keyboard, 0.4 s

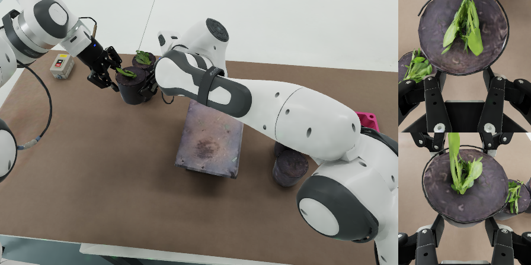R -178 677 619, -64 75 17, 27 1 96, 56. L -260 681 640, 49 87 -12, -25 1 -97, 56. Camera 864, -1 84 55, 100 1 0

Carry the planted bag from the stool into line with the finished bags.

R> a7 f49 w5 L> a8 f48 w5
